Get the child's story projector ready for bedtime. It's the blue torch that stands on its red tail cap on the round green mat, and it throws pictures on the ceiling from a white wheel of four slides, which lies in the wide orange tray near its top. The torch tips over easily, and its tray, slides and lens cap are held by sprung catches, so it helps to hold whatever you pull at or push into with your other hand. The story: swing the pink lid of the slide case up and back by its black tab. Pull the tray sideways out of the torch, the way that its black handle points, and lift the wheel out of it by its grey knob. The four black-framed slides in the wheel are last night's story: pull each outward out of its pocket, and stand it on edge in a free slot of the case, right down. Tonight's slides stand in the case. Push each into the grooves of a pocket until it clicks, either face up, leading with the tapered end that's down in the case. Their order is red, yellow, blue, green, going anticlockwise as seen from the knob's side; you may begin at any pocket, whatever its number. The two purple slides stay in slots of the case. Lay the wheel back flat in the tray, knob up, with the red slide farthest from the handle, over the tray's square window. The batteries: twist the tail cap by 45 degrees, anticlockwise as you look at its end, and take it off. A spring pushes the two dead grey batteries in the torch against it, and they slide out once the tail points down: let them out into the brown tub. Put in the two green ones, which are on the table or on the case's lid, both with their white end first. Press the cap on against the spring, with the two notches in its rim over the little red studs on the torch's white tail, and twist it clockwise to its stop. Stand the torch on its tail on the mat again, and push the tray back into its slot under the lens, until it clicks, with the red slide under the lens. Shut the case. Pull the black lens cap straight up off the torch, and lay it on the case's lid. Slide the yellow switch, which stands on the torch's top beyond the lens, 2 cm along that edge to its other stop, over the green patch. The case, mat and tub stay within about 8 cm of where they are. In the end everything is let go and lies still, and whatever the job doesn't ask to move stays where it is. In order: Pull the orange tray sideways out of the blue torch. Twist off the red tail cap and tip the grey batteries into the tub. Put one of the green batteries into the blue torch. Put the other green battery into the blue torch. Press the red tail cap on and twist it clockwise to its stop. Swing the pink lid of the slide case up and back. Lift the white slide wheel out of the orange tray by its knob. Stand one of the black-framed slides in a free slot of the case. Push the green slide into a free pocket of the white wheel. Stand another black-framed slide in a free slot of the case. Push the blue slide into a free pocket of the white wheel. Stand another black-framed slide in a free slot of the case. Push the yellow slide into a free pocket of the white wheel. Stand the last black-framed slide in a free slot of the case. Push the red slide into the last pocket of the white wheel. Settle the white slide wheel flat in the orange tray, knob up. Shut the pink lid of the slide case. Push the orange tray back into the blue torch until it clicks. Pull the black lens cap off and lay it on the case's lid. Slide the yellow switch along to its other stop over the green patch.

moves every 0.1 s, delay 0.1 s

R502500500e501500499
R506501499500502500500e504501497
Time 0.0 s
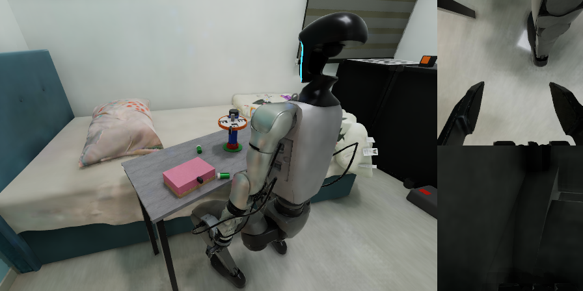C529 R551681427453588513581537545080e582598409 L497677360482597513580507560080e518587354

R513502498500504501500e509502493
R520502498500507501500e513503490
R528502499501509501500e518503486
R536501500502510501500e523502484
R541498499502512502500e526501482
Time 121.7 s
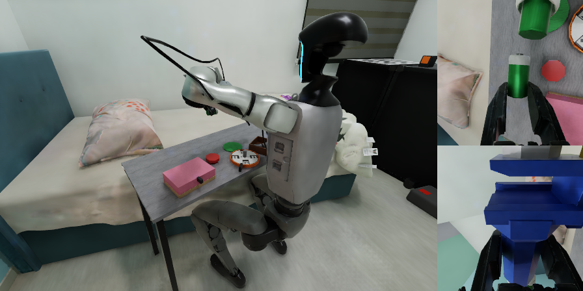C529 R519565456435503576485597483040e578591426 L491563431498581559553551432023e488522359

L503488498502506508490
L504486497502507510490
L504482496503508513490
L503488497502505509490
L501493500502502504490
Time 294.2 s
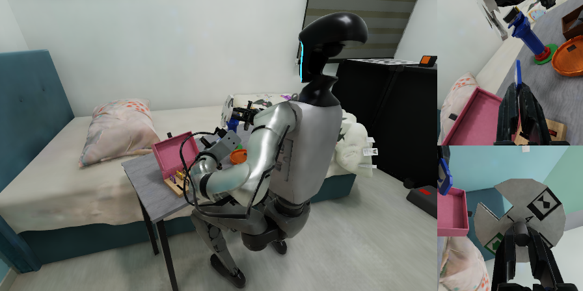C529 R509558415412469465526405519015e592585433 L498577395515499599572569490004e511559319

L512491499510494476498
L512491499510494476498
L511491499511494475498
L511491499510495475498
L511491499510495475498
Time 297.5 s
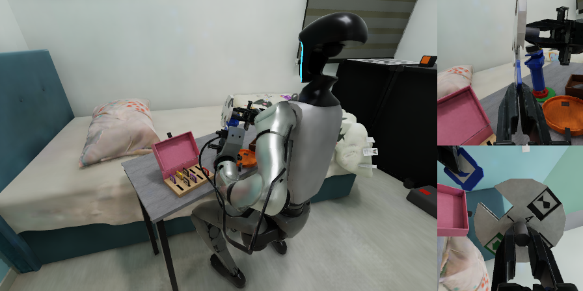C529 R509558415412469465526405519015e592585433 L504570396495475597595528512004e519563317

L501497505501499500498
L501495507
L501494507
L501495507
L501495507
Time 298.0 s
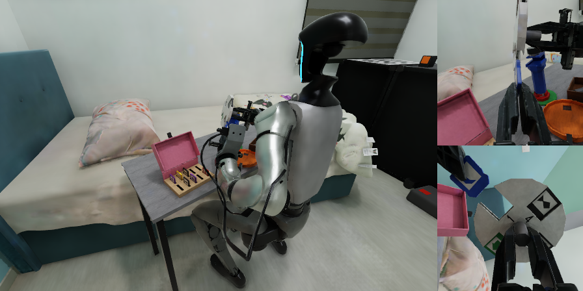C529 R509558415412469465526405519015e592585433 L504569399493475596595527514004e519564317

L501495507
L501494507
L501496505
L501497503
L500498501
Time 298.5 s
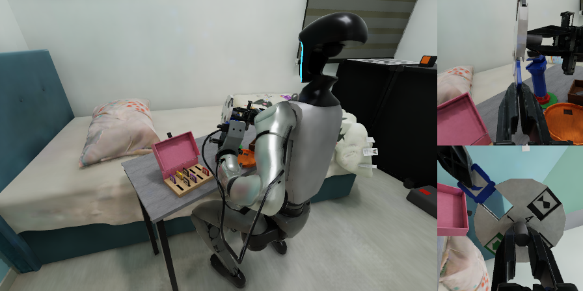C529 R509558415412469465526405519015e592585433 L505568401493475597595527514004e519564318

L500498501
L500498501
L500498501
hold
L500498501
L500495505
L500492510
L500490513
L500490513
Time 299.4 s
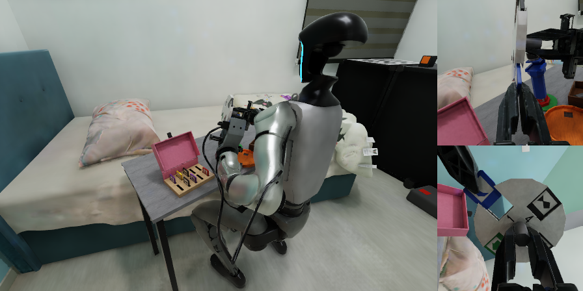C529 R509558415412469465526405519015e592585433 L505566404494475597595528513004e517564318

L500490513
L500490513
L500493509
R501502496 L500495504
R501503493 L501497502
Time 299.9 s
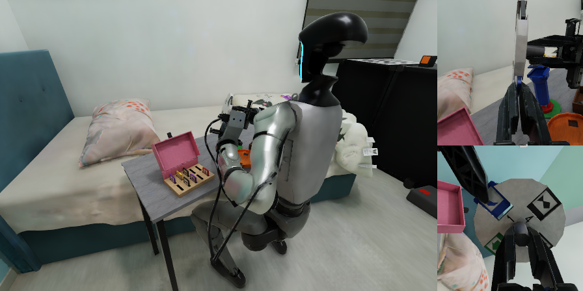C529 R508557417411468468527406519015e592585433 L505563408493476597595528514004e515565320

R501503493 L501496501
R501503493 L501496501
R501503493 L501496501
R501503493 L501496501
R501503493 L501496501
R501502494 L501497501
R501502494 L501497501
R501502494 L501496501
R501502494 L501497501
R501502494 L501497501
R501502494 L501497501
R501502494 L501497501
R501502494 L501497501
R501502494 L501497501
R501502494 L501497500
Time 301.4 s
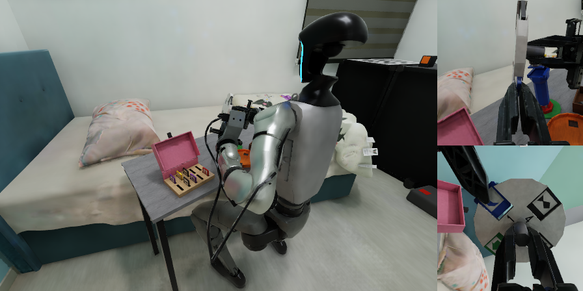C529 R508557417411468468528406519015e592585433 L505563408493476597595529514004e515565320

R501502494 L501497500
R501502495 L501497500
R501501497 L500497500
R501501497 L500497500
R501500497 L500496501
R501501497 L500496502
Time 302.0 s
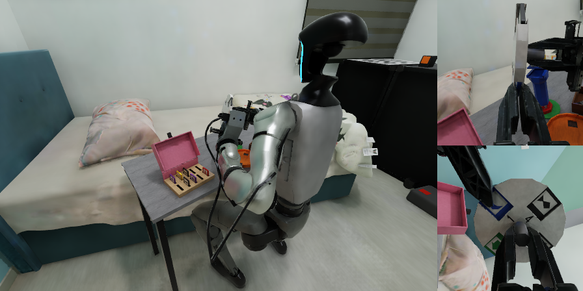C529 R508557416411468467527405519015e592585433 L505563408494476597595529513004e515565320

R501501497 L500497502
R501501496 L500498501
R501502496
R501502496
R501502495
R501502495
R501502495
R501502495
R501502495
R501502495
R501502495
R501502495
R501502495
R501503495 L500499500500500500518
R501503495 L500499500500500500518
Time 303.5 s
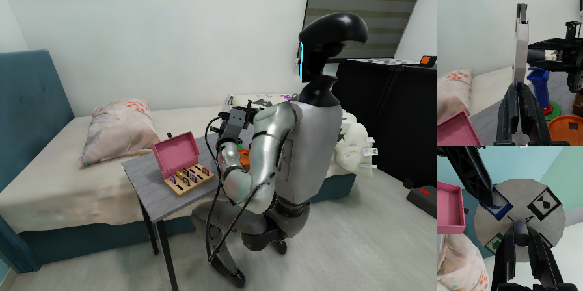C529 R509557416412468466527406519015e592585433 L505562409494475597595529514008e515566321

R500502497 L500500500500500500512
R499498505499503500490 L499505500
R499498506499503500490 L498506499
R499497506499503501490 L498507499
R499497506499503501490 L498507499
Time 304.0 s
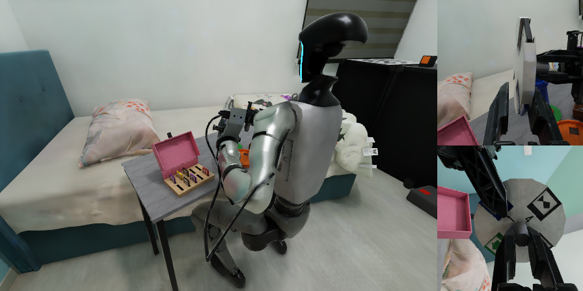C529 R509558413412471463524405518015e592585433 L506560409494472596595529514020e514566321

R499497506499503501490 L498507499497500500500
R499497506 L498508500497499500500
R499498506 L498511495497499500500
R499498506 L497515490497499500500
R499498505 L497518486497499500500
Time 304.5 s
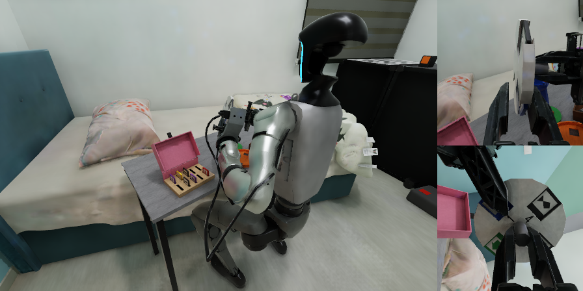C529 R509558413412471463524405518015e592585433 L505561408494472596595528514020e515565320

R499498505 L498518485497500500500
R499498505 L498518485497500500500
R499498505 L498518485496500501500
R499498504 L497518485496500502500
R500498504 L497518485496500503500
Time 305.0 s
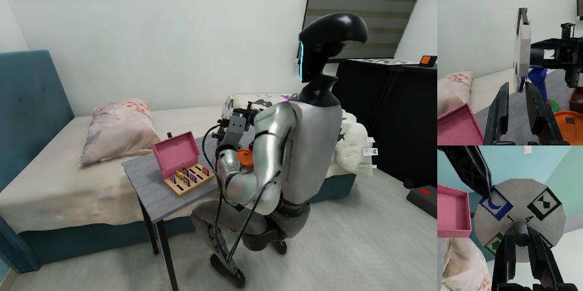C529 R509558413412471464524405518015e592585433 L505565402495472596595528513020e517564318

R500498504 L497517485496500503500
R500497504 L495517487495502508500
R499497504 L493516488495504513500
R501504504498501495490 L492515492494506517500
R502510505497500488490 L491513495494506518500
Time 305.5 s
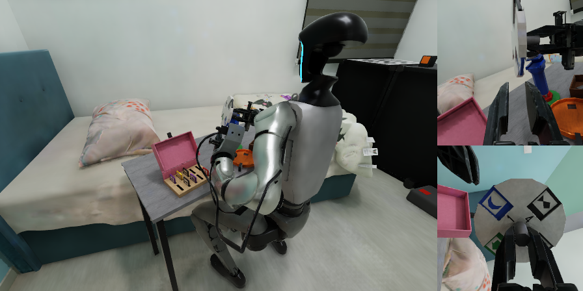C529 R509559413411472464523404518015e592585433 L503568397504473596591541508020e516563319

R502510505496500488490 L493511497494504514500
R502510505496500487490 L494511497494504515500
R503512504496500485490 L495511499493505516500
R503511504497500487490 L494510499494504515500
R503511504496500486490 L494510500494504515500
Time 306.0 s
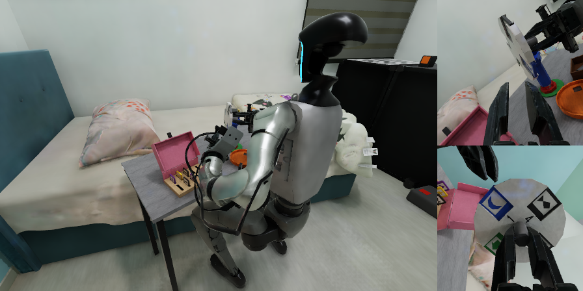C529 R510565414408491463501403522015e595583435 L502569398519479596579562498020e511563321

R502513504496500485490 L494511500494504516500
R502511504497500487490 L495510500494503514500
R502512504497500486490 L495511500494503514500
R503514505497500484490 L495510501494504516500
R503512505497500486490 L494510501494503515500
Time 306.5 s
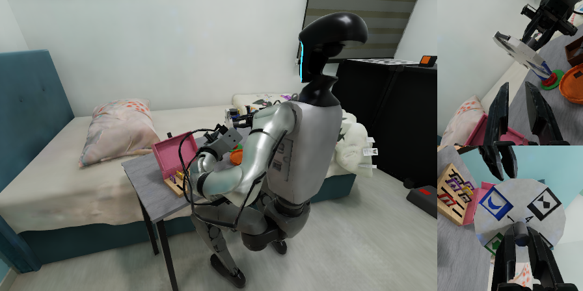C529 R512571415408509461479405525015e596580436 L502570399531486594563577490020e507563324

R503512504496500486490 L493510500494503515500
R503514504496500484490 L493510501494504516500
R502512505497501486490 L493509501494503514500
R502513505497501486490 L493509501494503515500
R503515505496500484490 L493509502495503516500
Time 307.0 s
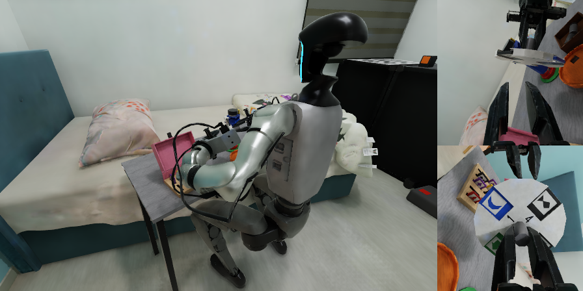C529 R513576415413527459460413528015e596577438 L502571400541497591544588483020e503562327

R503513505497501486490 L492508502495502515500
R503514506497501485490 L492509501495502515500
R503515507497501484490 L492508501495502516500
R502513506497501486490 L492507502495502514500
R502513506497501487490 L492507502495502513500
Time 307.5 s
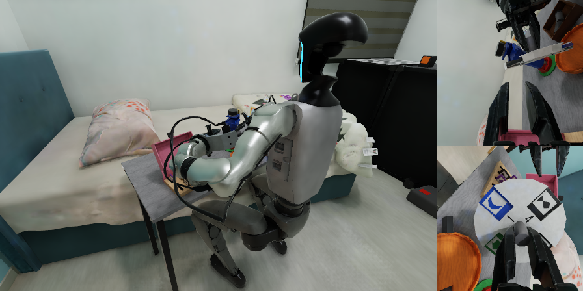C529 R515582415422544455441425530015e594575440 L502572402548510587521595477020e500562329

R502512505497501487490 L492507502495502513500
R502511505497501487490 L492507502496501513500
R501508505498502490490 L491507501496500510500
R501507505498502491490 L492505501497500509500
R501507505498501492490 L492505501497500509500
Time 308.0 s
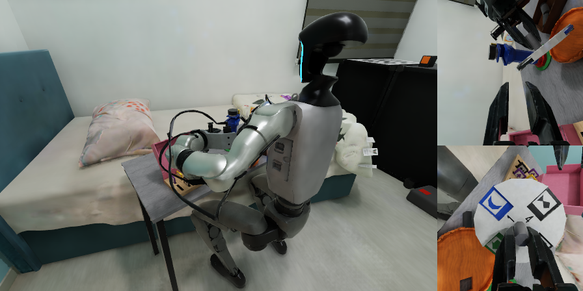C529 R517587415431555453429437531015e591574441 L502573403552520583504597474020e498561331

R500507505498501491490 L491505501497500510500
R500507505498501492490 L492505501497500509500
R500506505498502492490 L492504501497499509500
R500504505499502495490 L492504501497498506500
R499501505499502497490 L492503502497500510500
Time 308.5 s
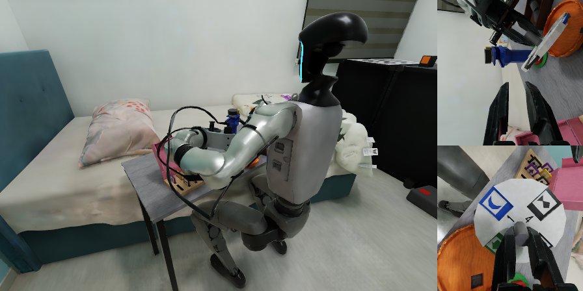C529 R518590415439562451421447532015e590573442 L502574403553528580491596473020e496560333

R498499505 L491504504497502513500
R498498505 L491504504497502514500
R498498504 L492505503496501513500
R498498504 L492505502496501513500
R498498504 L492504503497501513500
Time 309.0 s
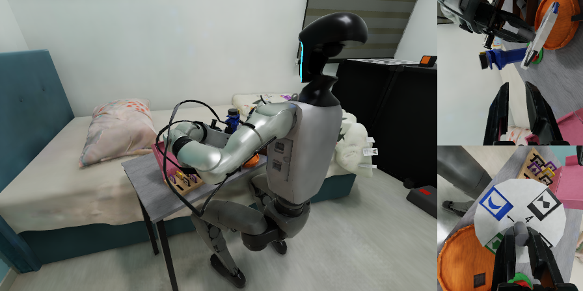C529 R518591416440562451421448532015e589573442 L501575405553539575472592472020e494558336

R498497504 L491503502498500511500
R498497504 L491503502497500510500e496490501
R498497504 L491502502497500510500e495489501
R498497504 L492503503497500509500
R498497504 L493504503498500508500
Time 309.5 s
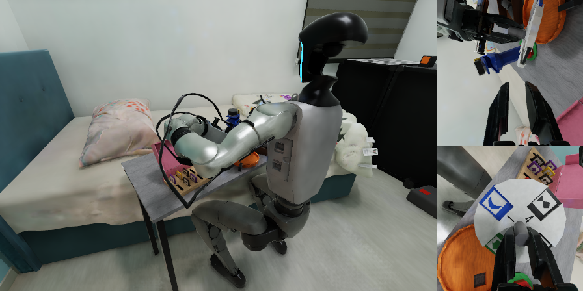C529 R518591416440563451421449532015e589573442 L501575406550549571456585472020e492556337

R498498503 L492503503498500508500
R498498503 L492504502498500509500
R498498503 L492504502497500510500
R498498503 L492504502497500510500e497491501
R498497503 L492503503498500510500
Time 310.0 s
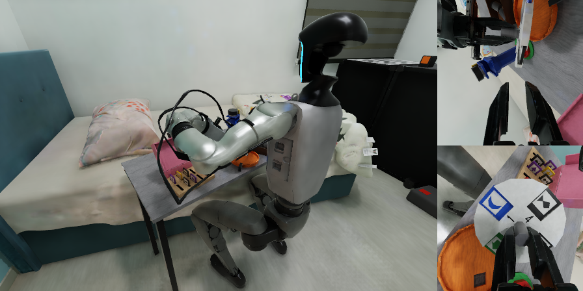C529 R518591416439563451421449532015e589573442 L501576406547556568443578474020e491555339

R498498503 L492503503498499508500
R498498503 L492501503499498505500
R499499502 L492501502499497502500
R499498502 L491501502499496501500
R499498502 L491501501499496501500
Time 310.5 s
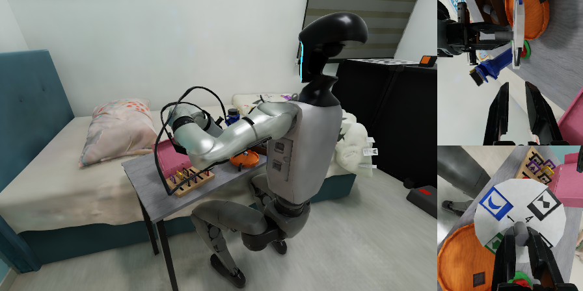C529 R517590416439562451421448533015e589573442 L501576407545560566438574475020e490553340

R499499502 L491501501499496501500
R499499501 L491500501500496500500
L491500501500496500500
L491500501500496500500
L491500502500495500500
L491500502500495500500
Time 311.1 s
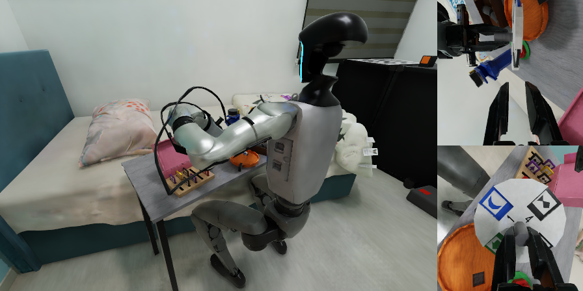C529 R517590416439562451421448533015e589573442 L501577407546561565437574475020e490553340

L491500502500495500500
L492500502500496500500
L491500502500496500500
L491500502500496500500
L491500501500496500500
L491500502500495500500
L492499502500495500500
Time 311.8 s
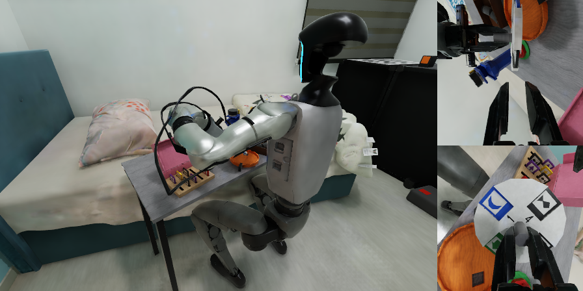C529 R517590416439562451421448533015e589573442 L501577407545561565437574475020e490553340

L491499502500495500500
L492499501500496500500
L492499501500496500500
L492499501500496500500
L492499501500496500500
L492499501500496500500
L492499501500496500500
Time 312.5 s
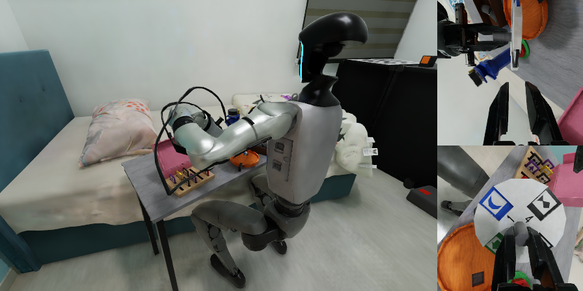C529 R517590416438562452421448533015e589573442 L500577407544561566437573475020e490553340

L493499501500496499500
L495499501
L497500501
L498500501
hold
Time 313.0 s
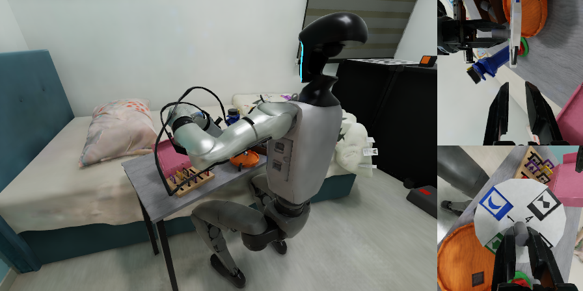C529 R517590416438562452421448533015e589573442 L499577407543561567438574473020e490553339

hold
L502503502
L506506503501500499500
L508508503
L509509503
L508508503
L509509503500500499500
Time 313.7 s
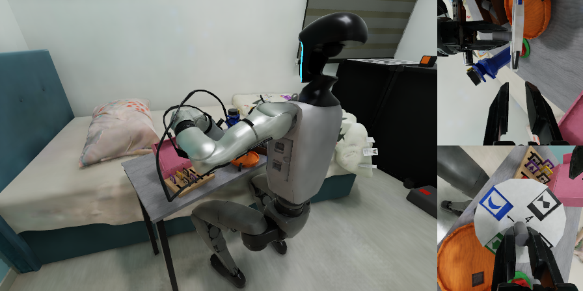C529 R517590416438562452421448533015e589573442 L502578409543559568439575474020e491556339

L508509502
L507508502
L506507502
L506507503
L505507503500501500500
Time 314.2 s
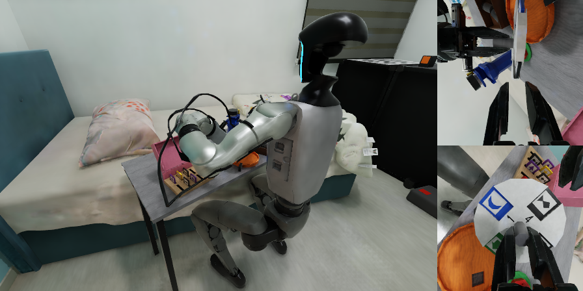C529 R517590416438562452421448533015e589573442 L504581410544558568440576474020e491558340

L505506502
L504505502
L504503502
L504504502
L504503503
